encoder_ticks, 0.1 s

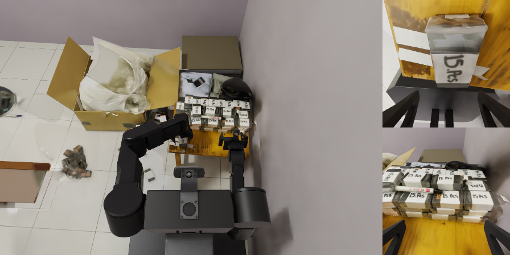R joints 2 5 -3 -114 -5 0 42, 442 -235 171, 94 -1 -34, -2 -100 0, 99. L joints 62 -7 -86 62 87 61 -82, 455 28 56, -31 -3 -95, 12 -99 -1, 75. Camera -142 7 1247, 50 -2 -86, -1 -100 2
2067,2101,2018,751,1986,2046,2526,99,2750,1971,1074,2750,3041,2742,1112,75

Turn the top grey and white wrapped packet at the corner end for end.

2067,2101,2018,751,1986,2046,2526,99,2754,1978,1076,2744,3036,2744,1112,76
